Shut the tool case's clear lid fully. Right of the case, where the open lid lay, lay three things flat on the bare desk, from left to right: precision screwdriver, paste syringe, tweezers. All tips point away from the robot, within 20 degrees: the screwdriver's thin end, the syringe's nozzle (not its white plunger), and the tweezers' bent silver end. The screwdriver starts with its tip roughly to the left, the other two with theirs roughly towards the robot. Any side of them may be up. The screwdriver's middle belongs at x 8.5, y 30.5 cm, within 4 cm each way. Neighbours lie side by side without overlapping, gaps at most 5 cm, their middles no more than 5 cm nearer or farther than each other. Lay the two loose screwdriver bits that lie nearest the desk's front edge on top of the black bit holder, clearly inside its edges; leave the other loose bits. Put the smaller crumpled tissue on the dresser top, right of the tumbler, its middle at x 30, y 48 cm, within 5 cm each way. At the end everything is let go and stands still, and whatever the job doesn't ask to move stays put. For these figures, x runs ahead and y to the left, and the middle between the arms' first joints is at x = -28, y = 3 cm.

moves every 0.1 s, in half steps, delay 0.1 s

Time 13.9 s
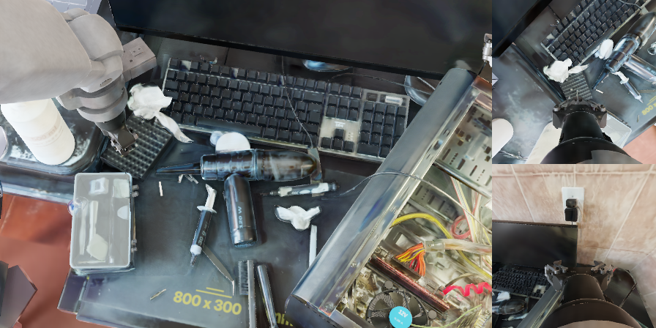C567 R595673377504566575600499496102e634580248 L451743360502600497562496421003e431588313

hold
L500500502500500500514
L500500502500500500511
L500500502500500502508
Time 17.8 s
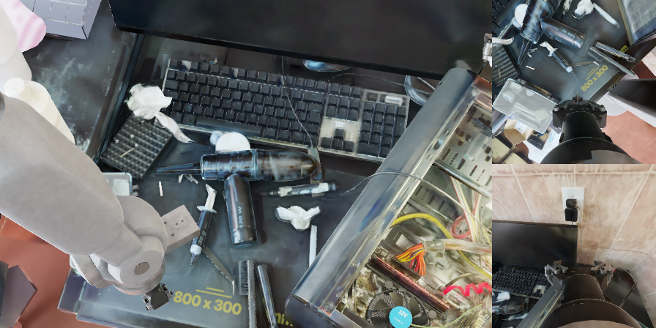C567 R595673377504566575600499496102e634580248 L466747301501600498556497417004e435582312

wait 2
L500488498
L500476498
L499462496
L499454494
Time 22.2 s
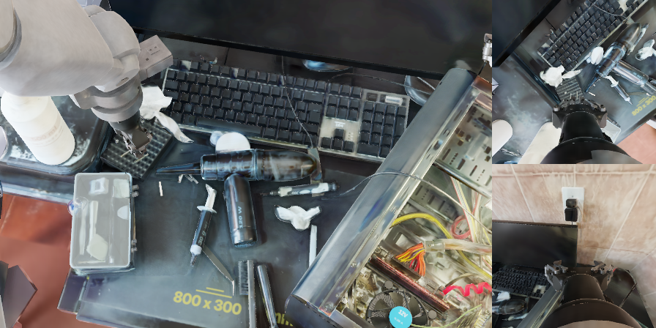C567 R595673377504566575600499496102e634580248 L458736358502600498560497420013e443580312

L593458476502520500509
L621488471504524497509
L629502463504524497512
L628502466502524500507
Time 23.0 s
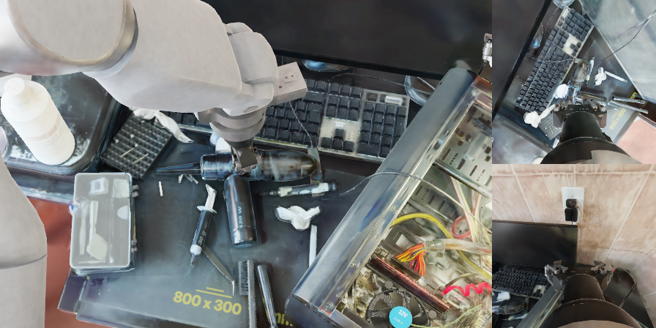C567 R595673377504566575600499496102e634580248 L504729348503600502533501406028e463574310

L620500479504522497500
L608500482504520497500e540528507
L572504493504516497500e516530511
L548510495502514498500
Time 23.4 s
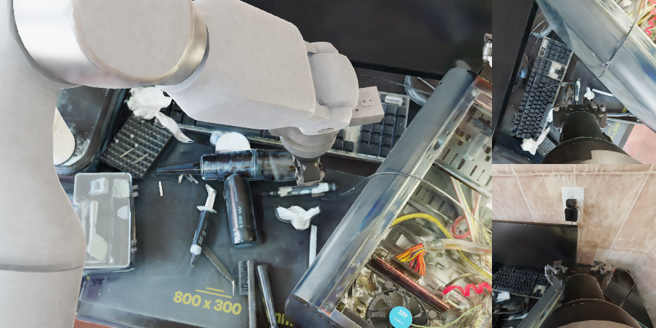C567 R595673377504566575600499496102e634580248 L527729343505600504519503402028e472579312

L518508501502506500500
L508502500
hold
hold
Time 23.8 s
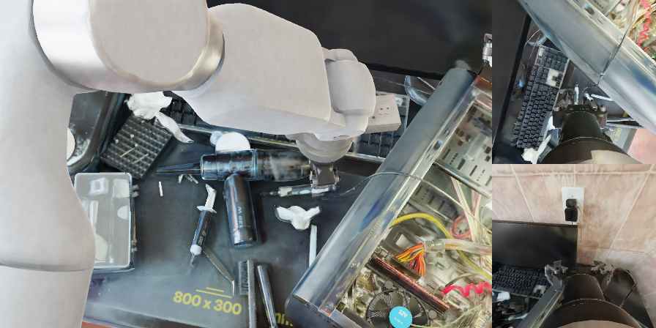C567 R595673377504566575600499496102e634580248 L531730343506600505515504401028e474582312

hold
L503514504498504500500
L505528507494506503500
L504548511496504503500
L505558515498502502500e502562520
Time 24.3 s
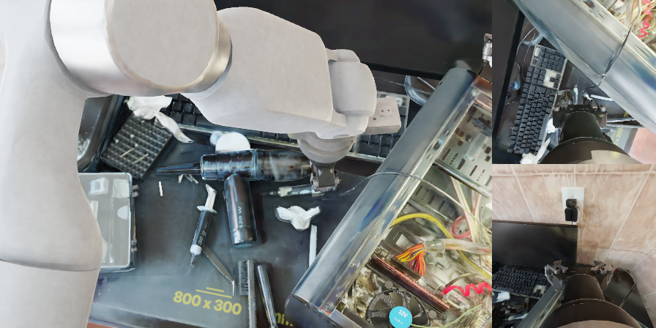C567 R595673377504566575600499496102e634580248 L532734343506600502512501401028e475585313

L502554510e494558520
L507540505
L505526507
L503520506
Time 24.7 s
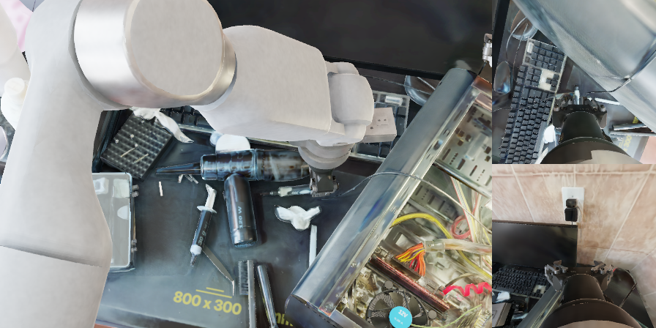C567 R595673377504566575600499496102e634580248 L533744344505600501511500401028e476595316

L501510506502500500472
L499502504502500500472
L496500503500500500482
L496500501500500500484
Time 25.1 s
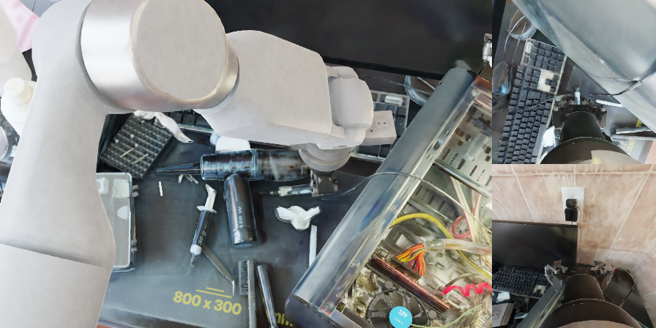C567 R595673377504566575600499496102e634580248 L533746345505600502511501401017e477597316

L498500500500500500484
L498500502500500500484
L496482501
L496464501
L498440498
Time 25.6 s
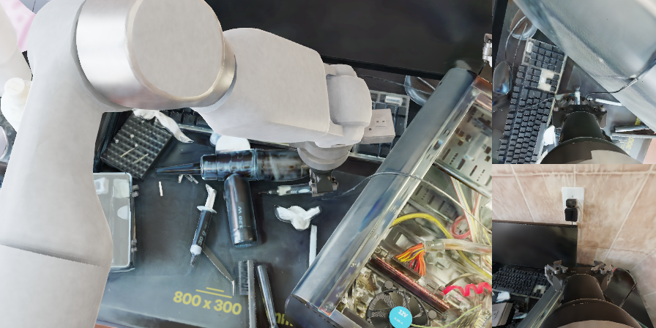C567 R595673377504566575600499496102e634580248 L532744345505600502511501401017e476595316

L500428492e472452491
L503454493e479472496
L503486493
L500502492
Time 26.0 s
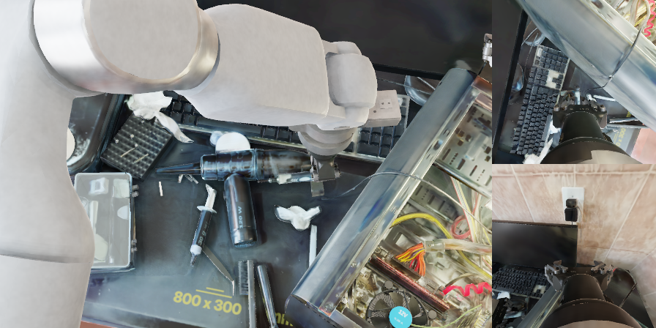C567 R595673377504566575600499496102e634580248 L532733345505600502511501401017e472588315

L501500496
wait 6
L498480498500512500490
L493460495498522500490
L454462484496544503490
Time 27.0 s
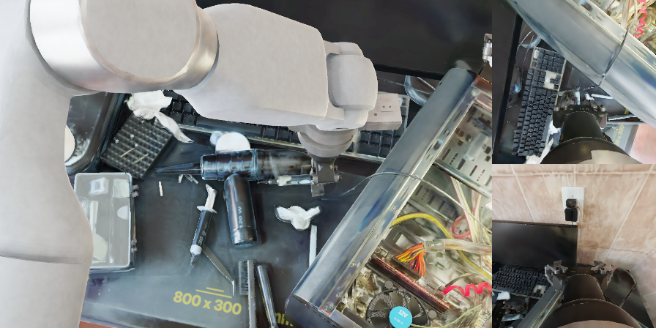C567 R595673377504566575600499496102e634580248 L532731343505600500505500400017e471585314

L417480469494566503490
L385496451493578505490e426468496
L375500442491584506490e410480499
L376502434489584506490
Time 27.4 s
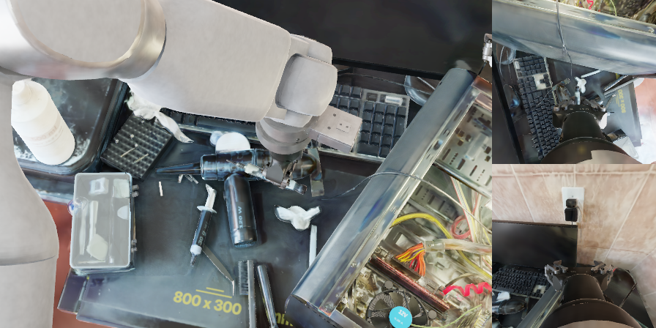C567 R595673377504566575600499496102e634580248 L515727337502600496455497411017e462577312

L376502436491584506490
L372502437492584510490e428478483
L370500437494584509490e422484484
L382506435493584507490
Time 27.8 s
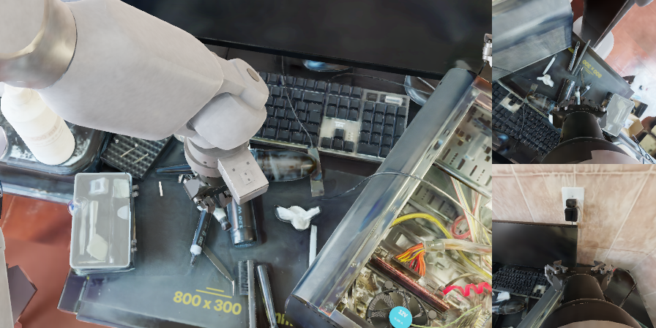C567 R595673377504566575600499496102e634580248 L488727326492599493411490457017e448572309

L380512437494586509490
L411550450496562509490e473524509
L442584464497536505490e484564534
L473580477496518503490
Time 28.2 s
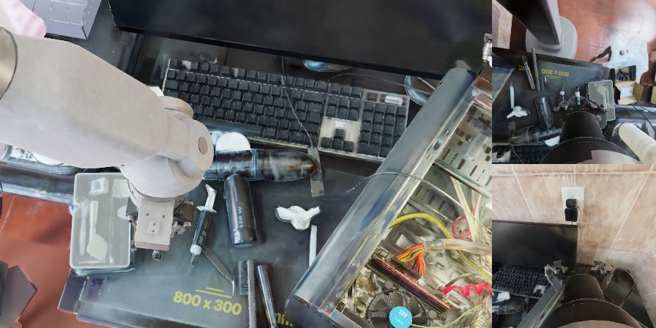C567 R595673377504566575600499496102e634580248 L468734317484599498402484508017e441572308

L484558493498508502490
L495536505
L493524503
L496512503
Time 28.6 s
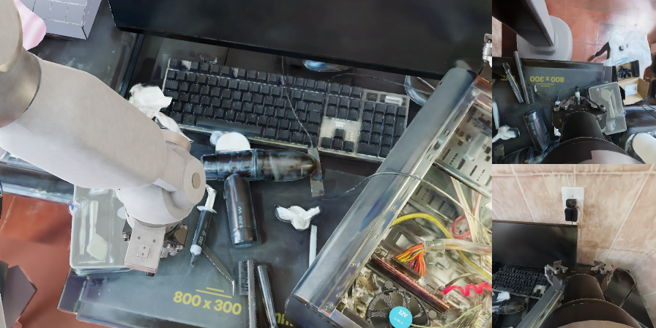C567 R595673377504566575600499496102e634580248 L465745314483598498403483515017e442581313

L496504503
L499500504e492504500
L499500504
L500502502
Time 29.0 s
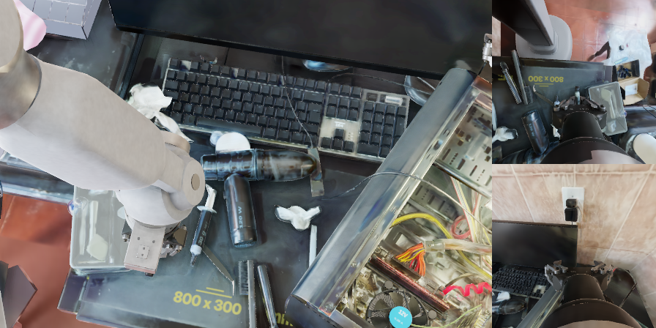C567 R595673377504566575600499496102e634580248 L464746315482598498403483515017e441582313

L498502502500500500514
L498500502500500500507
hold
hold
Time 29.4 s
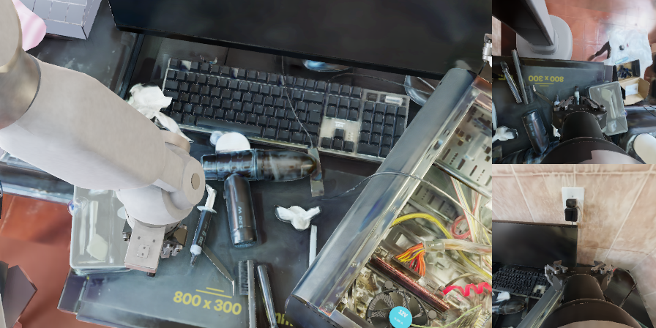C567 R595673377504566575600499496102e634580248 L465746315483598498403483515024e441583313

hold
hold
L502480500
L506460501
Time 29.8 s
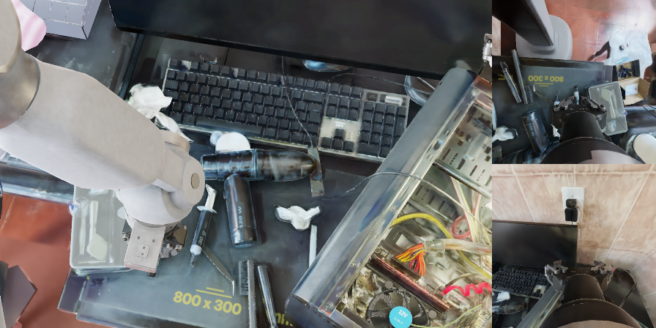C567 R595673377504566575600499496102e634580248 L464745315482598498403483515024e441582313

L539454521500504492505
L567458540501508486505
L581474560505508483506
L584488566505508483500e489518506
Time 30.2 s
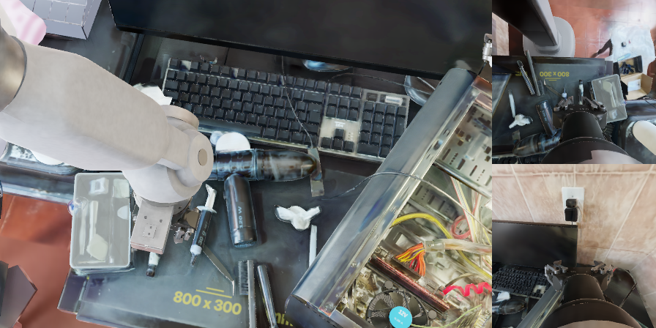C567 R595673377504566575600499496102e634580248 L473737320488599499402489518028e439577310

L564496549502506487500e487524508
L544498537502504489500
L524500518501502494500
L509500504
